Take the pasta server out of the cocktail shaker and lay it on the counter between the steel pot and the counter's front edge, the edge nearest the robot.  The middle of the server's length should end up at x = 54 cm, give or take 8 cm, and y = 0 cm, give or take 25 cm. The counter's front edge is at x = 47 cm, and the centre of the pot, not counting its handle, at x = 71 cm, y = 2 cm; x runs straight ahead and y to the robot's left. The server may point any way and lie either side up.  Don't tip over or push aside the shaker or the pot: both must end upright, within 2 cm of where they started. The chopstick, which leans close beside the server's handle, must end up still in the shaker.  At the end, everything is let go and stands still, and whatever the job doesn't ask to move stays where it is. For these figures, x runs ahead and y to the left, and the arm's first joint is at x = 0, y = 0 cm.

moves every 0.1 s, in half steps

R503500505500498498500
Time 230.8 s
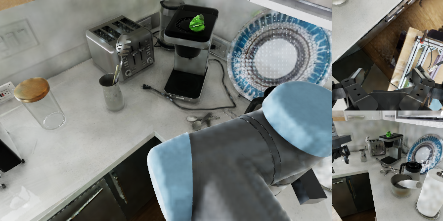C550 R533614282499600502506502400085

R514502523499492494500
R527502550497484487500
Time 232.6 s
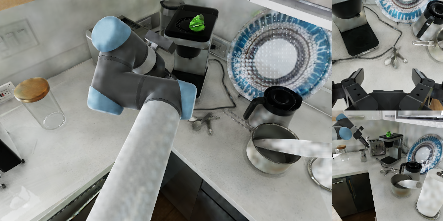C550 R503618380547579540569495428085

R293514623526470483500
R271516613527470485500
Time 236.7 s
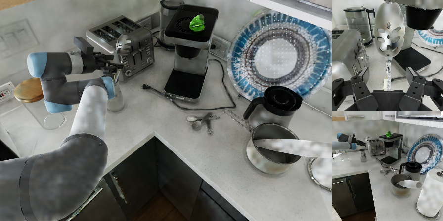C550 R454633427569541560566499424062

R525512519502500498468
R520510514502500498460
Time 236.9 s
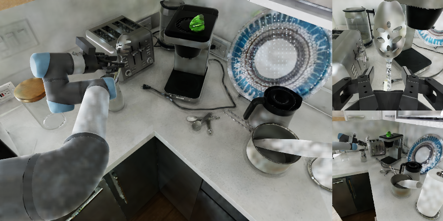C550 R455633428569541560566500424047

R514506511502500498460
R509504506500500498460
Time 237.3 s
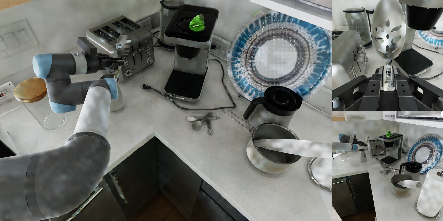C550 R456634429569540560566500425012

R506500501500500500485
R504500501500500500490
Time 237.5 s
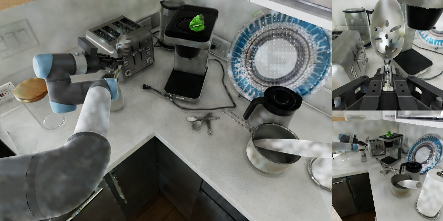C550 R456634429569540560566500424010

R504500501500500500490
R502500500500500500490
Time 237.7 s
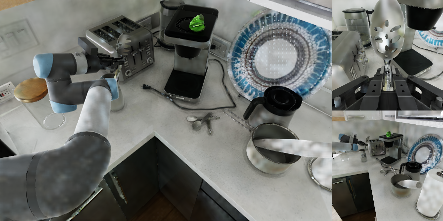C550 R457634429569540560566500424010

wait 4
R500494500
R502486502
R507464504
R512442502504502501490
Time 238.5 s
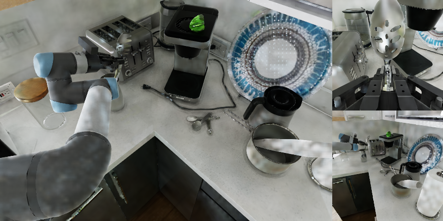C550 R457633429569540560566500424010

R518410493510504502490
R524382484518506502490
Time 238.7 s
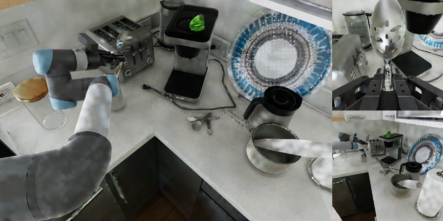C550 R458629429569540560565501424010

R527364467526510501490
R530354453534514503490
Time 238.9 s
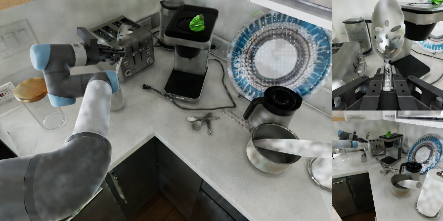C550 R459622428570537561564504423010

R530352435540518504490
R530354420544522505490
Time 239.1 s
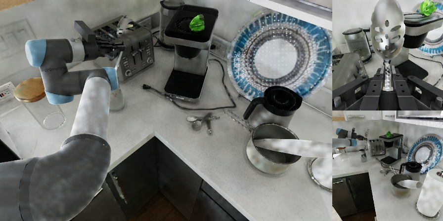C550 R461613425572533561561511422010

R529360406545524507490
R527366395547524510490
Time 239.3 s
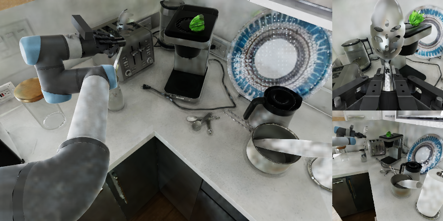C550 R463605420575528560557519420010

R523374386546522513490
R522380382546520515490
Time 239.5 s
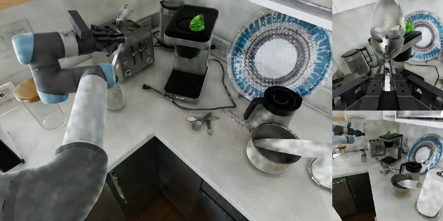C550 R465599415577525559554526420010

R521386378541516520490
R520390373536514524490
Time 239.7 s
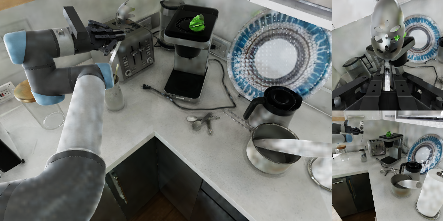C550 R466591407578522558548537421010

R517406387530508524490
R514420399522504523490
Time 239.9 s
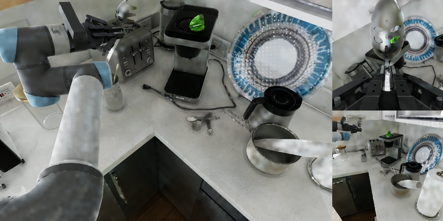C550 R467585400578522558545545422010

R508444428515502517490
R506464452510500512490
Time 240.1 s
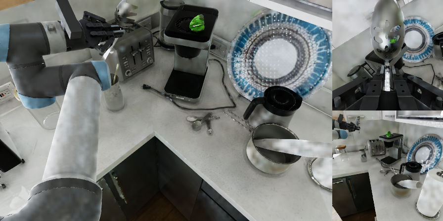C550 R468582396578523558543548424010

R502480472505500507490
R501488484
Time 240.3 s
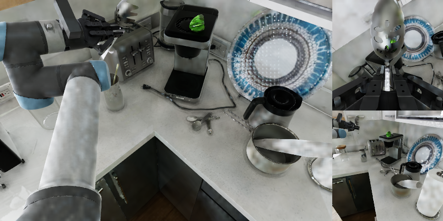C550 R468580393577524559542551425010

R500494490
R501496494
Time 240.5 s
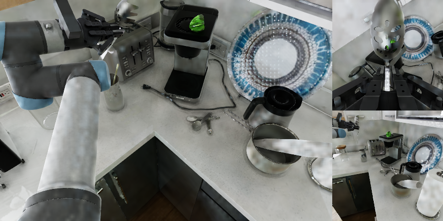C550 R468579393577524559541551425010

R501496494
R501498496
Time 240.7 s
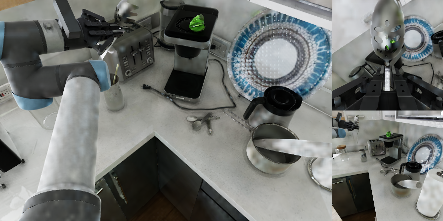C550 R468579393577524559541551425010

hold
hold
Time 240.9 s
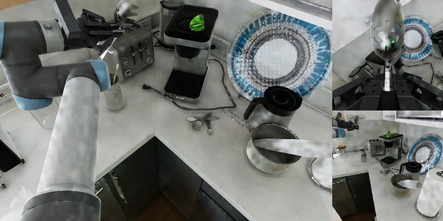C550 R468579392577524559541551425010

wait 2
R509506504
R537518508496504501490
R582540510489508506490
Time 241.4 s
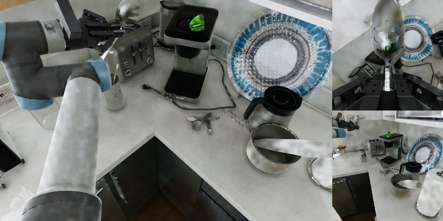C550 R470580392577525558541551424010

R635568511480512510490
R691598502472518517490
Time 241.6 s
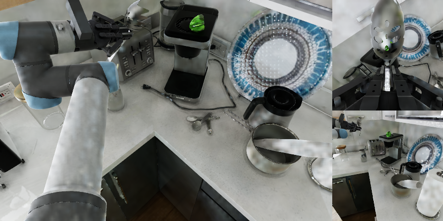C550 R474582393578527557539550423010

R744628486466522526490
R701608484473520521490
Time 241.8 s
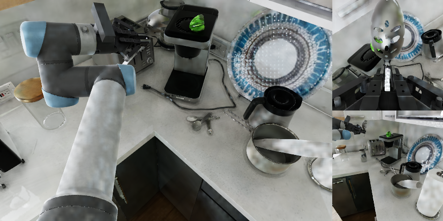C550 R487588393579533552534546418010

R731630459470524529490
R754652427468530538490
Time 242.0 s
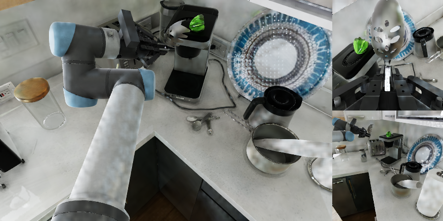C550 R504597391579542544526541413010

R706626431475524532490
R733652396473532542490
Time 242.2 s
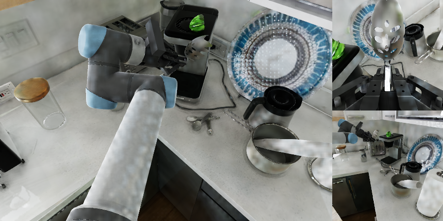C550 R518606387578551536518538409010

R668614414481524533490
R695642374479532545490
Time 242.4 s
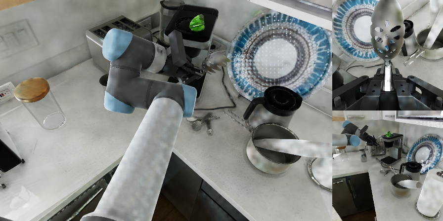C550 R528612383577556531512535407010

R645608399483526533490
R668638354482536547490
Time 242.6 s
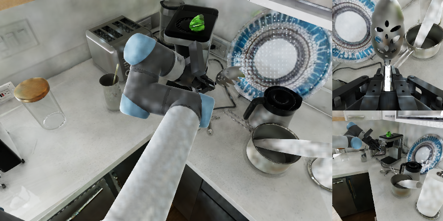C550 R538620376573564524504532405010

R679662310482544558490
R643634337486538548490
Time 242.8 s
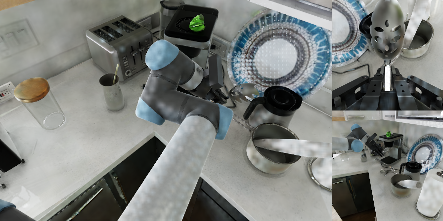C550 R551630365567573514491527404010

R640650302488546559490
R594608350493536544490
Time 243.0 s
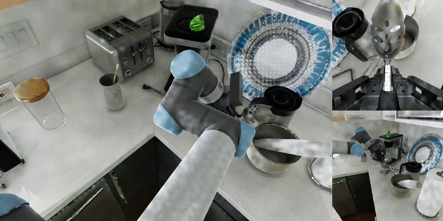C550 R560639354559581506479523405010

R590622318496544552490
R576632295500552559490
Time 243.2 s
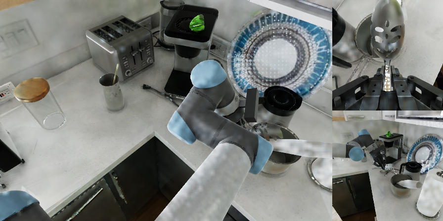C550 R565646344551586501469519407010

R556606332500544549490
R543610317503550554490
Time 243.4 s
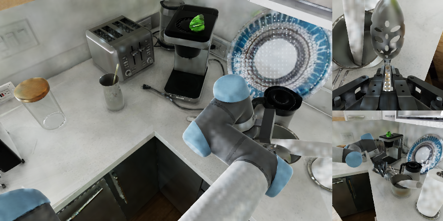C550 R570654332540592496458514411010

R526604320507552555490
R514600319509554555490
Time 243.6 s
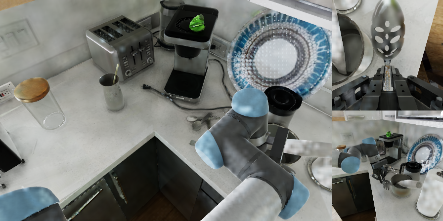C550 R572660321529595493447510416010

R501590333512552553490
R493574362511546545490
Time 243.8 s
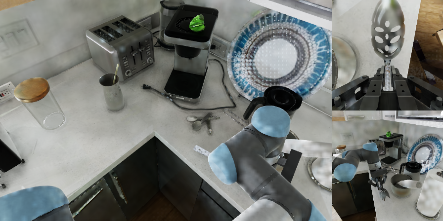C550 R572665310517598493437505422010

R490552400509536535490
R490534437506524522490
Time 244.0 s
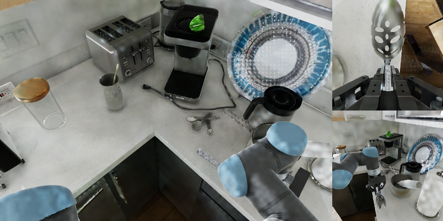C550 R572669304509599494431502428010

R493518464503514513490
R495510483503506507490
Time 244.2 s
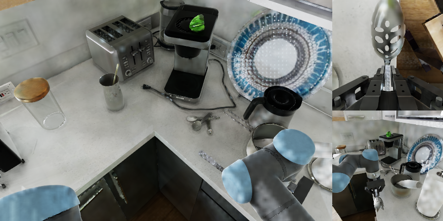C550 R571670301506600494429500430010

R498504491
R499502496
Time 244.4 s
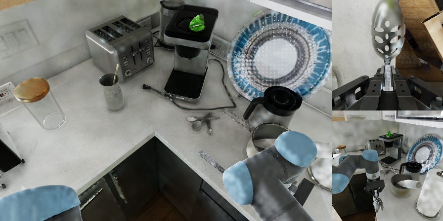C550 R571671300505600495428500431010

hold
hold
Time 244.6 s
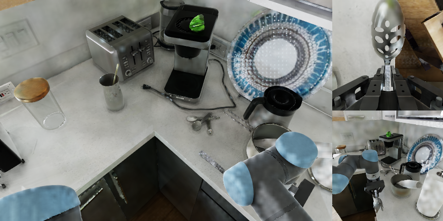C550 R571671300504600495428500431010

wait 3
R517530516
R544588544
R558618557
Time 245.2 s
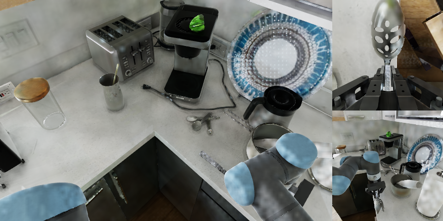C550 R573674302504600495428500431010

R551606551
R536576536
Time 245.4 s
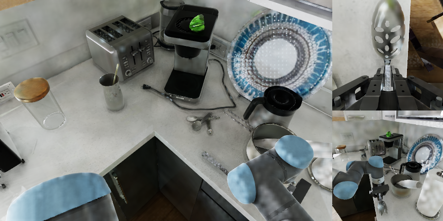C550 R576682305504600495428500431010

R520544522
R512522513
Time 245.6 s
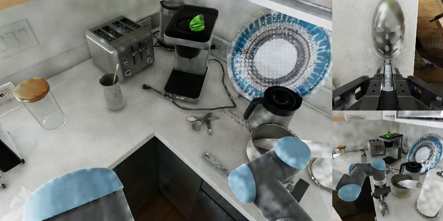C550 R578685306504600495428500431010

R507510507
R505504507
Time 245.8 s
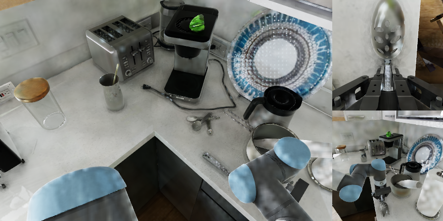C550 R578686307504600495428500431010

R503502505
R502500502
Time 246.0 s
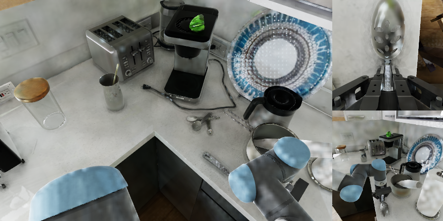C550 R578686307504600495428500431010

hold
hold
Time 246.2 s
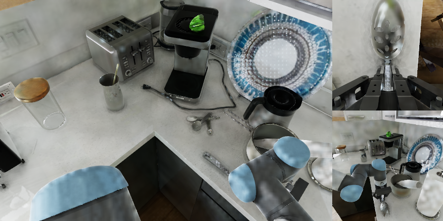C550 R578686307504600495428500431010

hold
R500498500498500500520
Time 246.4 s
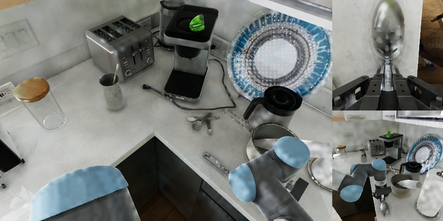C550 R578686307504600495428500431010

R500498500498500500520
R500498500500500500535
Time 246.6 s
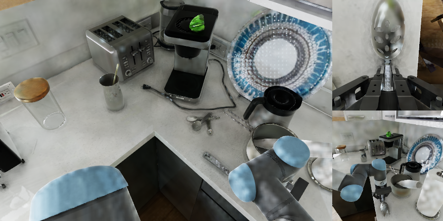C550 R578686307505600495428500431010

R500498500500500500535
R498488500500500500540
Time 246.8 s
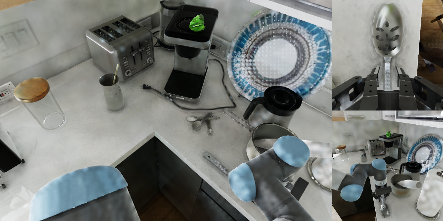C550 R578686307505600495428500431031

R498478498500500500533
R497450495500500500530
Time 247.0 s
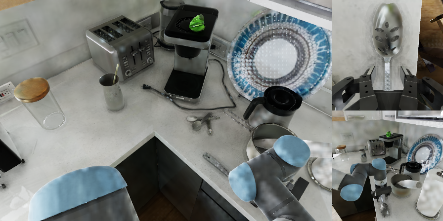C550 R578685307504600495428499431046

R495424495500500500521
R486394487500500500527
